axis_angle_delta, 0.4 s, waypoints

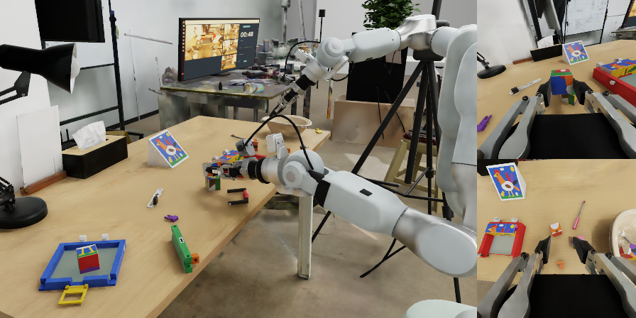R 616 -260 139, 64 8 -76, 5 -100 -6, 46. L 635 175 73, 95 -22 -21, -24 -97 -7, 38. Camera 121 1120 484, 40 -86 -33, -91 -42 0

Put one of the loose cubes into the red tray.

right position: 0.0 0.0 0.0; rotation: 0.83 0.30 0.46 0.1; gripper: 4.7
left position: -2.4 4.0 -0.1; rotation: 0.53 0.83 -0.14 24.3; gripper: 2.7
